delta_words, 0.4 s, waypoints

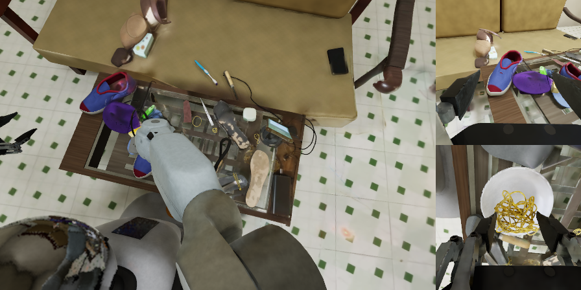R -127 754 123, 4 100 -1, 9 1 100, 53. L -601 615 235, 55 29 78, 82 -4 -56, 92. Camera 945, 0 97 25, 100 0 0

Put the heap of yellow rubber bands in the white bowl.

R left 4 up 1 away 1 tipaway 0 close 6
